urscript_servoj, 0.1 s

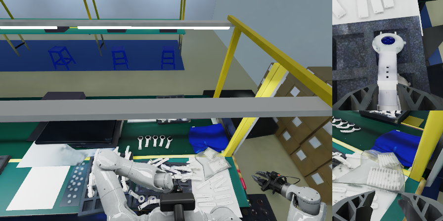R joints -146 -46 170 -101 33 26 78, 257 -511 273, 72 39 -57, 49 -87 3, 32. L joints -12 -61 35 -130 -78 40 0, 204 -37 91, -7 -37 -93, -98 19 0, 19. Camera -82 51 1178, 71 -3 -71, -3 -100 1
servoj([-2.5514, -0.7976, 2.9701, -1.7591, 0.5814, 0.4463, 1.3638]) # right
rq_move(152) # right
servoj([-0.2164, -1.0647, 0.6109, -2.2667, -1.3531, 0.6966, -0.0027]) # left
rq_move(193) # left

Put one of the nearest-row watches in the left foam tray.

rq_move(153) # right
servoj([-0.2133, -1.0566, 0.6105, -2.2594, -1.3521, 0.6761, -0.0178]) # left
rq_move(255) # left
